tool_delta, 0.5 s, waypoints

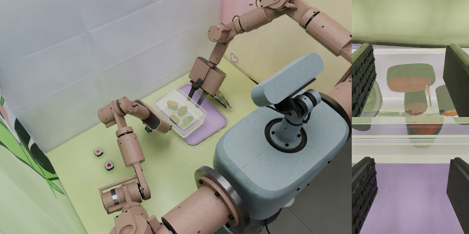R 80 1115 863, -38 85 -37, -67 3 74, 46. L -44 1122 751, 37 86 35, -67 -1 74, 45. Camera 1180, 0 82 57, 100 0 0

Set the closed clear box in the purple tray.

R478497485500498500501 L474498514500499500501
